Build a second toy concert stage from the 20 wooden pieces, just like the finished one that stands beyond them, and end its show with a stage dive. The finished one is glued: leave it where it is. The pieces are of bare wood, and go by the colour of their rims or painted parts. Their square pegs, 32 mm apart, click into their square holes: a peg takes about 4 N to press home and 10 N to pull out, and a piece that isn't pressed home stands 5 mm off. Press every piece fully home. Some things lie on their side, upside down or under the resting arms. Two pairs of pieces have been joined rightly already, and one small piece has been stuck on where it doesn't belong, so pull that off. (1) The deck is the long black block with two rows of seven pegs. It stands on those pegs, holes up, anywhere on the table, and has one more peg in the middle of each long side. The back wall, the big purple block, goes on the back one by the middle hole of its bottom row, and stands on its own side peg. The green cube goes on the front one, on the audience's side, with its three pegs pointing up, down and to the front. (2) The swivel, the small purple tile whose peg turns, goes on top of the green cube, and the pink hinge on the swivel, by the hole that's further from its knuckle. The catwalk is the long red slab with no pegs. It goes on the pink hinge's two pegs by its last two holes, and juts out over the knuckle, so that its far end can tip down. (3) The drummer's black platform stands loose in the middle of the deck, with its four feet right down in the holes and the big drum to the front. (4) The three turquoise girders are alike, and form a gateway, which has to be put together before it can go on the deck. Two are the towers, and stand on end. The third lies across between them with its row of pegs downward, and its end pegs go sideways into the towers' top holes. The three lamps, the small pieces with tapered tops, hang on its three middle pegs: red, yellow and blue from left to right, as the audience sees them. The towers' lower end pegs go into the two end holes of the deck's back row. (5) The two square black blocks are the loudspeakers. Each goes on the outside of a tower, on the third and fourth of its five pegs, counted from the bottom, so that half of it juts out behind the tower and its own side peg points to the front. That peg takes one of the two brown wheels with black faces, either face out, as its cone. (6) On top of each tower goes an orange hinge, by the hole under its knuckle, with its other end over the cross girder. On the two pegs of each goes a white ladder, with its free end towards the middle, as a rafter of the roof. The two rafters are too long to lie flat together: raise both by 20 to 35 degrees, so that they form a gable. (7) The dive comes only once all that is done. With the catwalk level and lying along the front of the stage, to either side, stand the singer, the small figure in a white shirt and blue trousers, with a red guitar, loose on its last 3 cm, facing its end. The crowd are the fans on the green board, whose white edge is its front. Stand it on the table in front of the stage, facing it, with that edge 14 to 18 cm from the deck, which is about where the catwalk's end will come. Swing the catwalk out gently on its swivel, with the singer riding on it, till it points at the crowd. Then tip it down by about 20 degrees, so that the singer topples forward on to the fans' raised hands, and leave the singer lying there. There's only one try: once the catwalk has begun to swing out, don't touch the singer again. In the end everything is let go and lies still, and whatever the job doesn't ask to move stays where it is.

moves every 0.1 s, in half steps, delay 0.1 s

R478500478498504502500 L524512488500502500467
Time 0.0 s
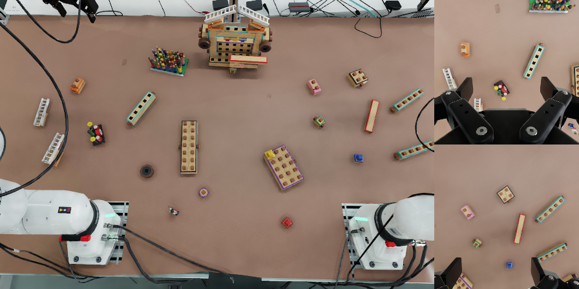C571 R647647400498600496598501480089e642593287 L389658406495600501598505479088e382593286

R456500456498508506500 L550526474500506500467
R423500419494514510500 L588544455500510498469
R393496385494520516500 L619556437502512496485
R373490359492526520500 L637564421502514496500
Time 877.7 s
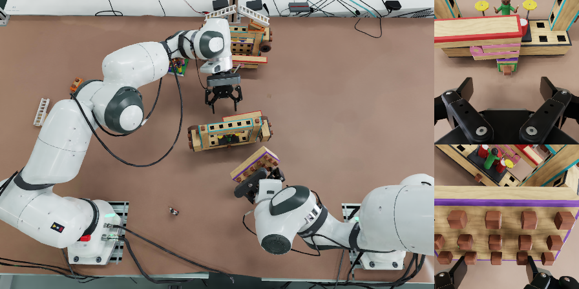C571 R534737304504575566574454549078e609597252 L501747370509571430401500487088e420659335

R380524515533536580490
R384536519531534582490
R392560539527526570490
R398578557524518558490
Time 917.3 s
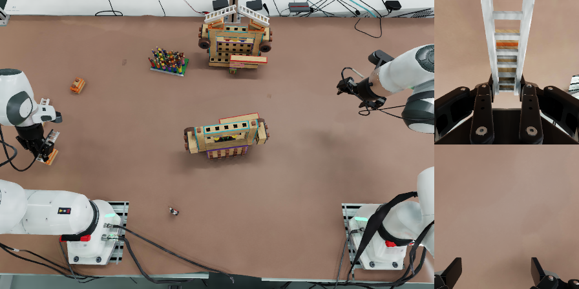C571 R613713369495596526586518451089e711634280 L326738319485585450596499471032e370592279

L560326518510514496490
L560332522512518496490
L568356555512526494490
L577378587510530492490
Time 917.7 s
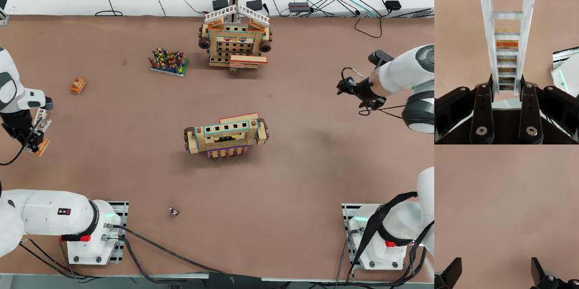C571 R613713369495596526586518451089e711634280 L334712321482587455594501466032e370592253

L587420625506534490490
L595456651502534488490
L599484665498534488490
L601500671496536488490
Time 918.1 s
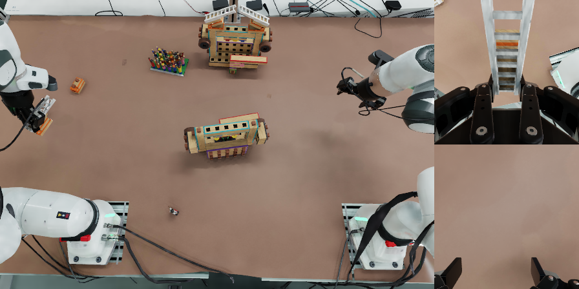C571 R613713369495596526586518451089e711634280 L344697336476591466588505452032e370593248

L619508659496538488490
L639512643496540490490
L663510605496540490490
L679506573498540490490
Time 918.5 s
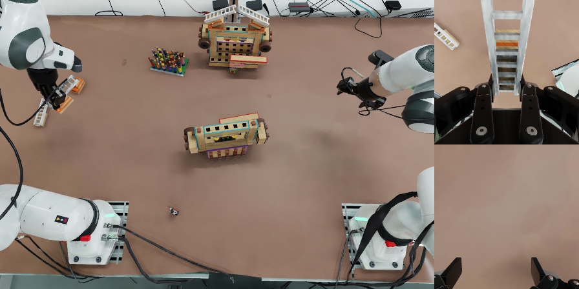C571 R613713369495596526586518451089e711634280 L359696355471592472578505437032e373590262

L690504546498538490490
L692502528500538490490
L694502514500536492490
L696504506500534492490
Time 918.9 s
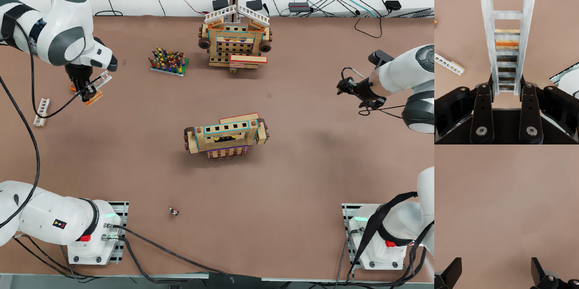C571 R613713369495596526586518451089e711634280 L387694361466592481561506421032e378590266

L698506498498532494490
L698508492498530494490
L698510484496530496490
L698512478494530496490
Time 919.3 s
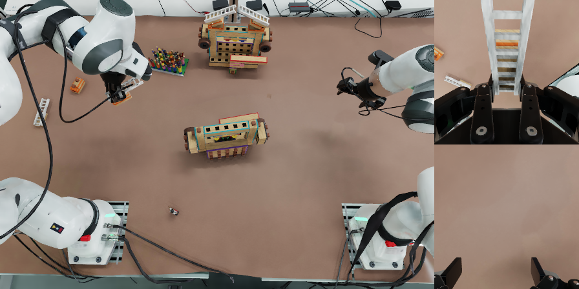C571 R613713369495596526586518451089e711634280 L412692359462592491546510412032e381590266

L698512466492528498490
L696512456490526500490
L692512442488526500490
L691512432488524502490
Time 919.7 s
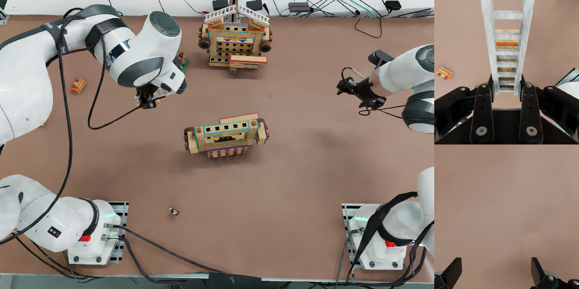C571 R613713369495596526586518451089e711634280 L434691354460591499533513406032e386591269

L685512425486522502490
L681514421486520502490
L665516427486516502490
L651518433486514502490
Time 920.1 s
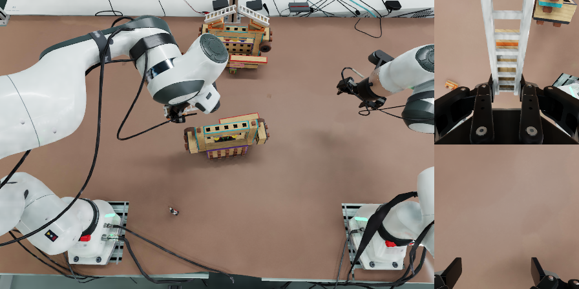C571 R613713369495596526586518451089e711634280 L457690343457590505520515403032e393592273

L620534449486510500490
L594550463486506500490
L564548479486504500490
L544538486488502500490
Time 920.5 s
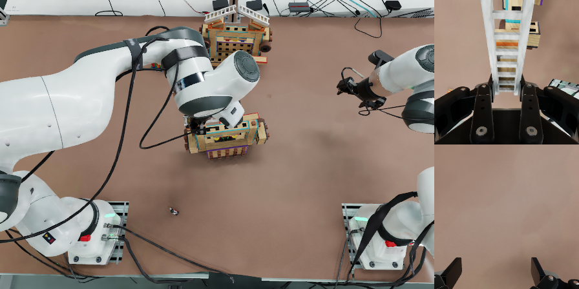C571 R613713369495596526586518451089e711634280 L471692336457590506515514402032e400594277

L536528490490500500490
L534520490490500498490
L532518490492502498490
L532518490492502498490
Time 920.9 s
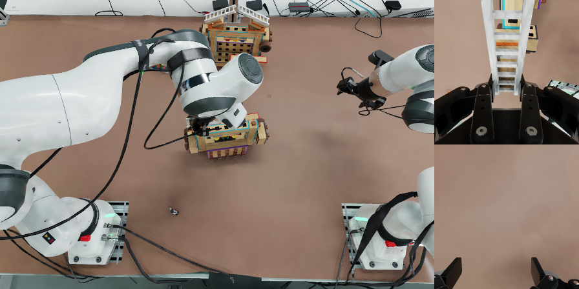C571 R613713369495596526586518451089e711634280 L472693336456590505515513402032e402595279

L528518488492502500490
L522516490492500500490
L514512492492500500490
L506504494
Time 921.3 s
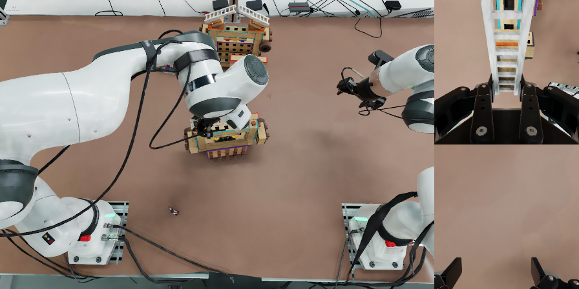C571 R613713369495596526586518451089e711634280 L475696335457590504514511401032e404596281

L498496494
L496492496
L494492498
L494494500
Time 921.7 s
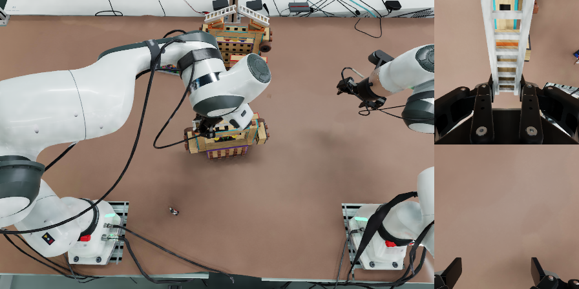C571 R613713369495596526586518451089e711634280 L477696335456590501515508401032e405596283

L492496500
L492496500
L492496500
L492498500
L494500498
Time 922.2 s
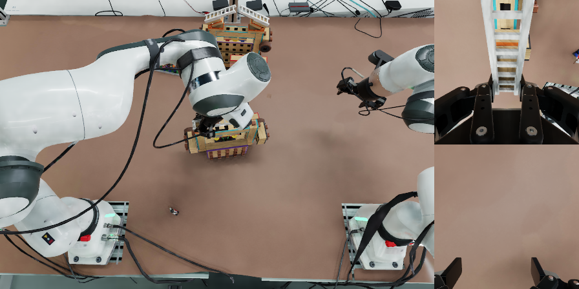C571 R613713369495596526586518451089e711634280 L476695335457590501515508401032e405596283

L494502498
L494504498
L496506498
L498504498
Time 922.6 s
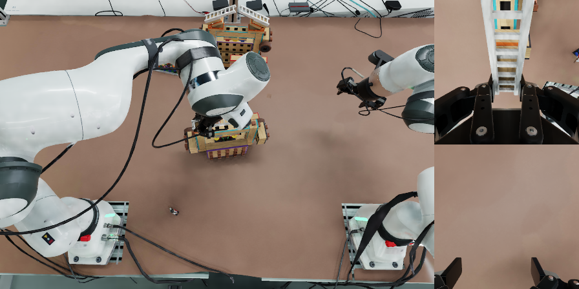C571 R613713369495596526586518451089e711634280 L476695335456590501514508401032e405596282

hold
hold
hold
hold
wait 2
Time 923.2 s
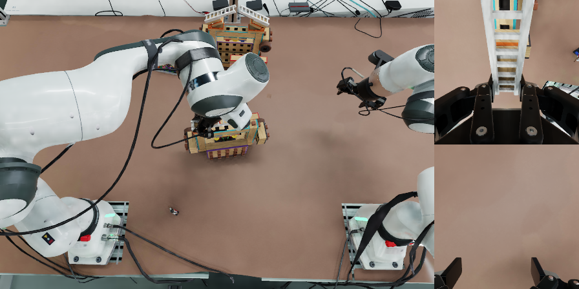C571 R613713369495596526586518451089e711634280 L476695335456590501514508401032e404596282

hold
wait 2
L498506500502498500490
L496512500
L494516500504498498490
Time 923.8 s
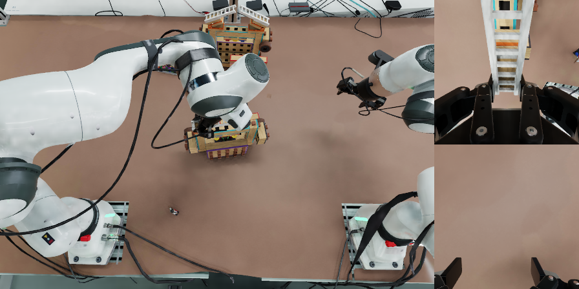C571 R613713369495596526586518451089e711634280 L476696335457590501514508401032e404596282

L492518502
L492514502
L494512502
L496508502
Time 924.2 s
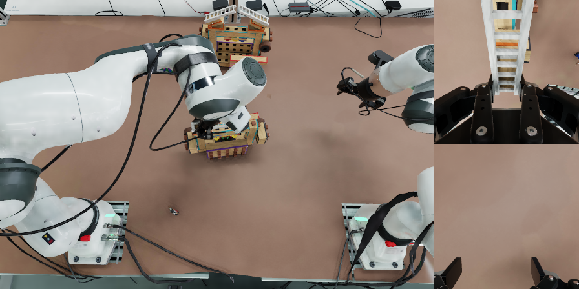C571 R613713369495596526586518451089e711634280 L475699334458591502513508401032e404596282

L496508504
L496508504
L496508504
L496508504
L496508504
L496508504
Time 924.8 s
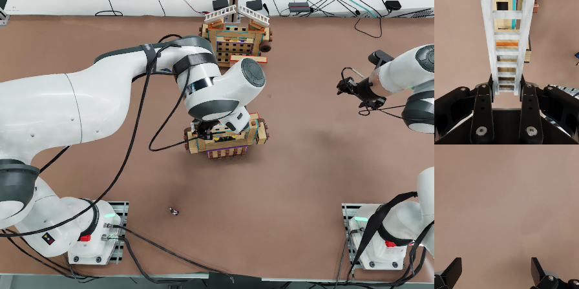C571 R613713369495596526586518451089e711634280 L475699334458591502514509401032e404596281

L496508504
L498508504
L498508504
L498508504
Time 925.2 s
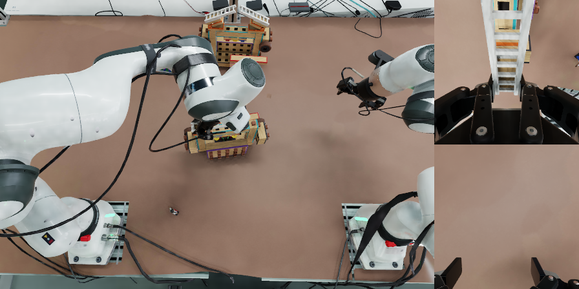C571 R613713369495596526586518451089e711634280 L475699334458591502515509402032e404596281

L498508504
L498508504
L498508504
L498508504
L498508504
L498508504
L500508506
L502508508
L502508510
L504508512
L506508514
L508510516
L510510518
L512510520
L512510520
L514510522
L514510522
L514510520
L514510520
L516510520
L516510518
L516510518
L516510518
L516510518
L516510518
L516510518
L516510518
L516510518
L516510518
L516508520
L516506522
L518506522
L520506524
L520506524
L522508524
L522510524
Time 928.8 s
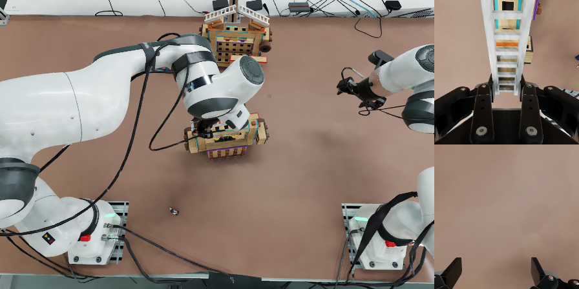C571 R613713369495596526586518451089e711634280 L475699336459591502516510402032e404596282

L522510522
L522510522
L520510520
L518508520
L518502520
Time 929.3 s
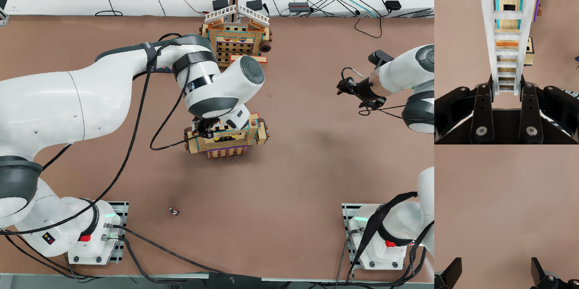C571 R613713369495596526586518451089e711634280 L475700336459591502516509402032e404596282

L518502520
L518502520
L518502518
L518502518
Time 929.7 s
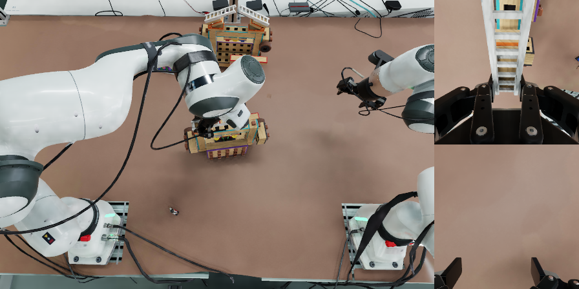C571 R613713369495596526586518451089e711634280 L476700336458591502516509402032e405596283

L518502518
L518502518
L518502518
L516502518
L516502518
L516502518
L516502518
L510502510496504506490
L504502500492504510490
L504502502486504512490
L504504504482504516490
L504506504482504514490
L502508502484502514490
